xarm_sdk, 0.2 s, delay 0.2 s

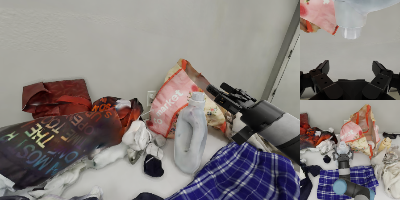R 552 29 338, 91 6 40, -7 100 0, 85. Camera 358 403 404, 80 -50 -32, -51 -86 5
arm.set_servo_cartesian([552.3, 29.5, 337.8, 0.3, 66.2, 4.4])
arm.set_gripper_position(849)

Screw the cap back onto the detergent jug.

finish()
